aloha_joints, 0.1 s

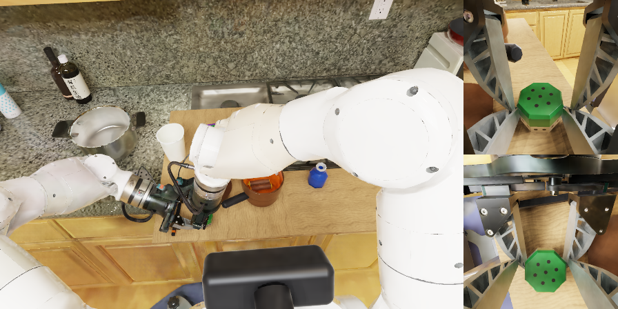R joints 55 -98 -50 -101 132 31 18, 343 106 51, 7 23 -97, 96 -27 0, 58. L joints -21 -39 60 -85 -78 -34 -67, 349 113 28, -23 -85 -47, -97 26 0, 42. Camera -21 27 722, 65 -1 -76, -4 -100 -3
[-0.364, -0.672, 1.048, -1.478, -1.362, -0.595, -1.162, 0.49, 0.952, -1.706, -0.865, -1.766, 2.302, 0.543, 0.312, 0.68]

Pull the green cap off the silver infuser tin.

[-0.364, -0.672, 1.048, -1.478, -1.362, -0.594, -1.162, 0.41, 0.950, -1.703, -0.865, -1.762, 2.296, 0.546, 0.315, 0.18]
